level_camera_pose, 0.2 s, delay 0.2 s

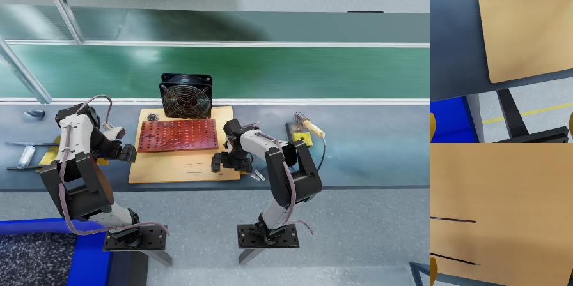R 72 848 403, -20 98 -4, 98 20 4, 94. L -325 747 389, 21 98 -1, 98 -21 -4, 94. Camera 872, 2 85 53, 100 -2 0
R518712351480598496598520504094 L419687347521598499598479496094

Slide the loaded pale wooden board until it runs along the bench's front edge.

R511708347468594491595532503094
